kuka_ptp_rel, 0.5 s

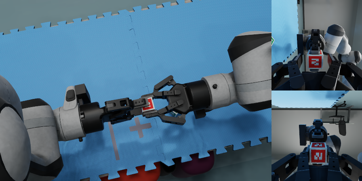R joints -71 62 59 -146 52 136 -23, 371 -16 208, 0 100 0, -100 0 0, 31. L joints 2 30 -2 -142 -89 91 38, 373 -2 208, 1 -100 0, 1 0 100, 57. Camera 169 61 925, 33 -7 -94, -22 -98 0

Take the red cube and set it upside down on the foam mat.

R: GRIP(0.4)
L: PTP_REL {A1 -0.41, A2 0.26, A3 -0.64, A4 0.13, A5 -0.92, A6 0.24, A7 0.36}
L: GRIP(10.5)
